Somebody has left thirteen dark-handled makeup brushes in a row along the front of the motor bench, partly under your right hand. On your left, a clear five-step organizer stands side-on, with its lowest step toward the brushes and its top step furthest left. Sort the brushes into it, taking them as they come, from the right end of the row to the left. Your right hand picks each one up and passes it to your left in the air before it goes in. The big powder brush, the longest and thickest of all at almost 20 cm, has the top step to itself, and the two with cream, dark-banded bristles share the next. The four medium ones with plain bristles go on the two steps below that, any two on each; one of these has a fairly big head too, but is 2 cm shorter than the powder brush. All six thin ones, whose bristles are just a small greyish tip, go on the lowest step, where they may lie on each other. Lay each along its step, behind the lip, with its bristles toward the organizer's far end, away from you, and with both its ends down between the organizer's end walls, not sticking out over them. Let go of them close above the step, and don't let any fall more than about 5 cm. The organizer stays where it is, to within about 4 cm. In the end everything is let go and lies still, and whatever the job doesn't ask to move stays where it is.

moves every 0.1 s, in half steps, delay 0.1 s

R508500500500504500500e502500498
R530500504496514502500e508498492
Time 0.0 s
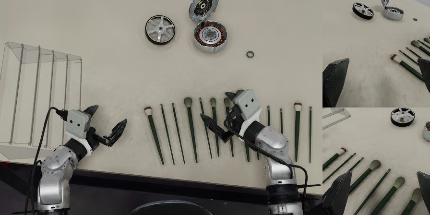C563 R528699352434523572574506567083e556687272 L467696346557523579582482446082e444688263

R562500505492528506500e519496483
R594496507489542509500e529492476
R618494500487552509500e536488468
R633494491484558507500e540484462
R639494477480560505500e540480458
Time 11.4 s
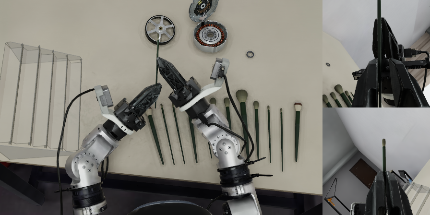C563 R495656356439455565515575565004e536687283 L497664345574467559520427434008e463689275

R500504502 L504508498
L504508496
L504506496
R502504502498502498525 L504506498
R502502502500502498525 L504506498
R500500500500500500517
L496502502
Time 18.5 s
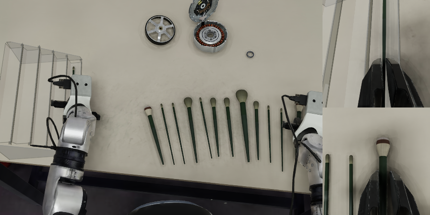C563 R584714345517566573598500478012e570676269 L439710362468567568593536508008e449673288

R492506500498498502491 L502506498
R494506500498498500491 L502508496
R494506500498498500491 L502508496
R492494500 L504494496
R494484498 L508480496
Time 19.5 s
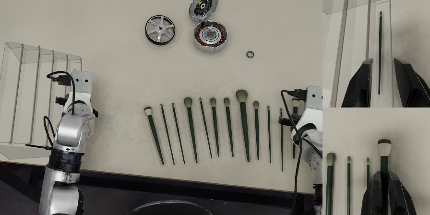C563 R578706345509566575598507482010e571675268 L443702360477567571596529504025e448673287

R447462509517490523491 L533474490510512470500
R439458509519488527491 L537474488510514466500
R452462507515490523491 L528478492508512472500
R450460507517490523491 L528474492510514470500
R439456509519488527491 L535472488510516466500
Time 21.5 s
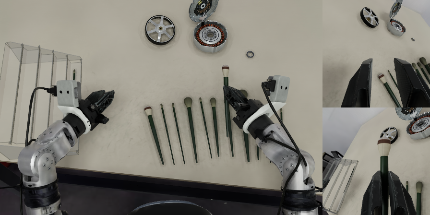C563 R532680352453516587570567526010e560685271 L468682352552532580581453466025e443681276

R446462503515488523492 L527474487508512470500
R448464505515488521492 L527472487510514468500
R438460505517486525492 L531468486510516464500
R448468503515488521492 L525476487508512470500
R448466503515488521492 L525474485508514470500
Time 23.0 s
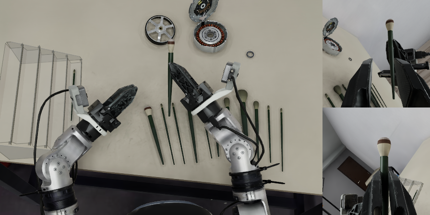C563 R501661356439466571525577558009e541688281 L484666346574479564532428439025e451687274

R472482494508494506492 L511492491503506488500
R474484495508494506492 L511494491501506488500
R474482495508494506492 L513492491501508488500
R472480494508492508492 L513492491501508488500
R472480494508492508492 L513492491503508488500
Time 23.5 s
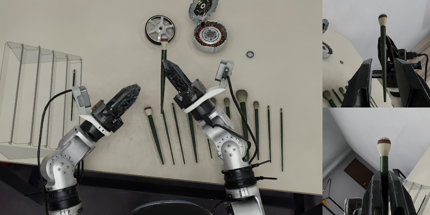C563 R498659357440460569519576562009e538688282 L486665345574473561526427437025e452687274

R474484495506494506492 L510490493503506488500
R480486493506496502491 L506494494500504492500
R484488491504496500491 L504496494500504494500
R484488491504496500491 L504496494
R484488491504496500491 L504496494
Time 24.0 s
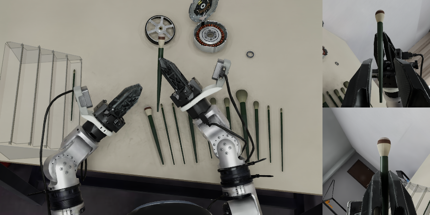C563 R497658357440457568517576563010e537687283 L486664345574469560522427435025e453687274

R484488491504496500491 L504498494
R488488493 L504498496
R494492496
R498496498
hold
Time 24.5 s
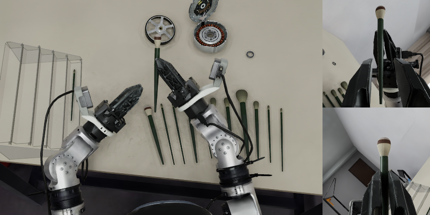C563 R495657356439456566516575564010e536687283 L487664344574468559520427435025e453687274

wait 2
L508502500
L518504501
L536508504
L550512507
L546510506
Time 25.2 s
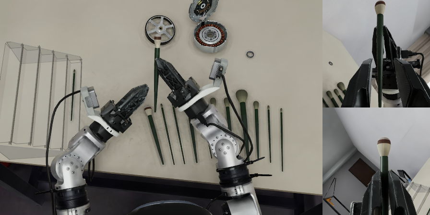C563 R495657356439456566516575564010e536687283 L491664344574467558518426435025e455688274

L534508506
L518506505502498506474
L510504503500498504474
L504502502500500504487
L504498500502500502493
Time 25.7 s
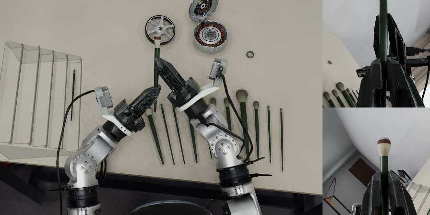C563 R495656356439456566516575564010e536687283 L496666345574468559519426435007e459689274

L504500500502500502493
L502498500502500502494
R498500500500500500516
R498500500500500500516
R500500500500500500512
hold
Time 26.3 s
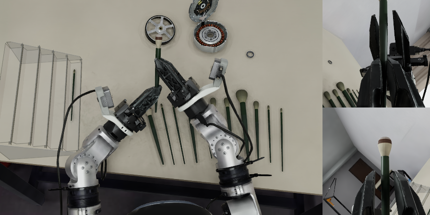C563 R495656356439456566516575564023e536687283 L497666345574468559520427435007e459689274

hold
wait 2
R510500499 L490498499
R520500497 L478498499
R538506494496502494500 L458498502495496510494
R554514493493506490500 L444498503493492516494
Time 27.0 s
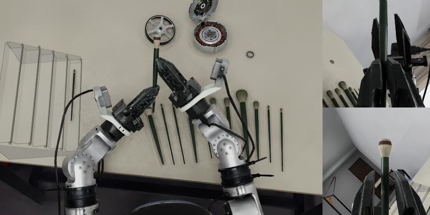C563 R496657356438457566517575564024e538687282 L495666345575470559522427435007e457688274

R563526491487510479500 L437504509491488526494
R563532489483512475500 L437508513490486532494
R563536489482514471500 L437512517488484535494
R563536489484514471500 L437514517488482535494
R565538489484514469500 L437516515488482535494
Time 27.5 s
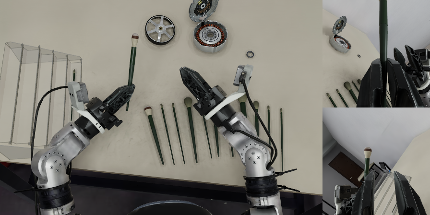C563 R509664354438477575536576554024e548688278 L481668348573493568546431444007e448684275

R567538490482516469500 L435514515488482535494
R567538490482516469500 L435514517486482537494
R567538490482516471500 L433516516486482537494
R569540490482516471500 L431520518486480537494
R571540490482516471500 L429522518486480537494
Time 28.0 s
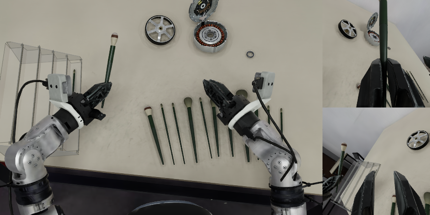C563 R523673351443503582560570539024e557686273 L468671351562520576571444456007e440678278

R571540490482516469500 L431522518486480537494
R571540490482518469500 L429522518486480539494
R573540490482518469500 L427522516486478539494
R575540490482518469500 L427522516486478539494
R575540488482518467500 L427522516486478537494
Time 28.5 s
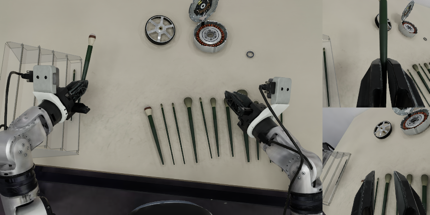C563 R536682349456527586579557523024e564683269 L454674355542543580590466471007e435670280

R575542488482518467500 L425520518486478539494
R577540488482520467500 L423520516486478539494
R581540490482520467500 L421520516488478539494
R583542488482520467500 L421520516488478539494
R585544489482520465500 L421516516488478539494
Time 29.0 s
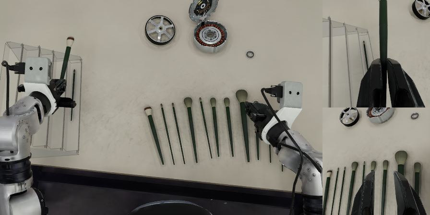C563 R550690346474547584592537508024e569679267 L440678358516560579599493486007e434663283

R581546488482520465500 L421514516488478539494
R575542488482520469500 L425514512490480538494
R561532489485516477500 L441510509492484528494
R555526491489514479500 L450506507495486524494
R551522491491512481500 L454502508497486520494
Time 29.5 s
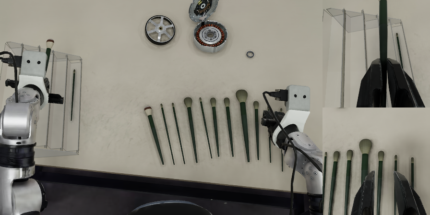C563 R562698344493561579598517496024e571676266 L428682361491567574598518496007e435658286

R548518493491512483500 L458502508497488518494
R546514492493512486500 L462500506497488516494
R540512494493510488500 L468498504497490512494
R534506496497510490500 L476498503500492508494
R532506496497510490500 L476496503500494508494
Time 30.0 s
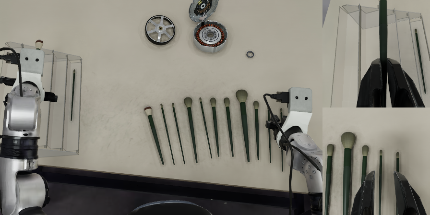C563 R567702342502565576599508491024e572676266 L422683362479568570596530500007e436656288

R534506496497508490500 L476496505500494508494
R534508496497508490500 L476498505499492510494
R534506496496508492500 L478498503500492508494
R526500497498508494500 L482496501502494506494
R522498499500506496500 L484492501502496504494
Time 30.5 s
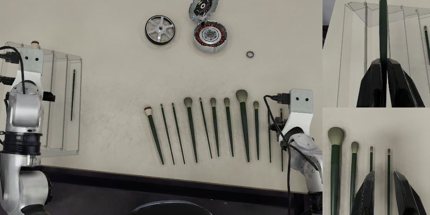C563 R570704342507567574599502489024e572675266 L420684362473568568594535502007e437656289

R520496499500506496500 L488492501
R520496499500506498500 L488494499
R520496499500506498500 L490492501
R520496497500506498500 L490492499
R516496499 L490492499
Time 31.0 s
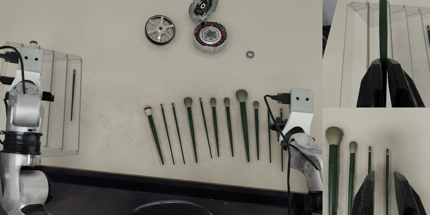C563 R570704342508567573599501488024e572675267 L419684363472567568593536502007e437655290

R512496499 L494494500
R508498498 L496496500
R504500498
hold
hold
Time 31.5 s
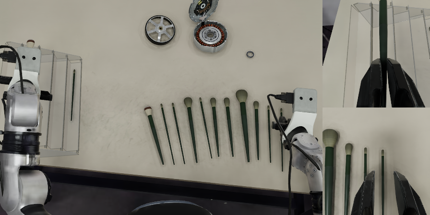C563 R572704342510567574599500486024e572675266 L418683363471567569593536503007e437655289

hold
R500510500 L498508500
R500520500 L496516500
R500536500 L490532499
R494550500 L488548497
R496548502 L490546499
R496540504 L494536502
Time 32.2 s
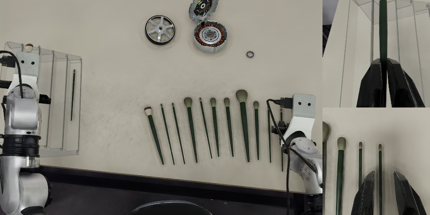C563 R573710341511567573599500485024e571677265 L416688362471567569593536504007e437657289

R494528502 L494526500
R494520502 L496524498
R494512502500500500476 L500518498498500502514
R494508500500500500476 L502514498498500502508
R490506499500498502489 L502510498
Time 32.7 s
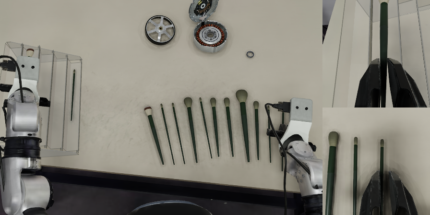C563 R574714342512566574599499484007e570678265 L415691363471566569593536504012e437659288

R488506499 L500510496
R488506499 L502512496
R490506497 L502510496
R490496497 L506494498
R492484498 L510478499
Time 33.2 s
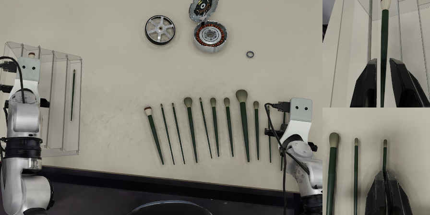C563 R573714342512566574599500484003e570678265 L415692363470566569593537504015e437659288

R484464499502496506498 L522462495500504494511
R480444505505496510498 L532444496503506488511
R461434512515492521498 L548452493507510474506
R445438515518488529498 L561466489510516462500
R435440519522488533498 L567476486514518457500
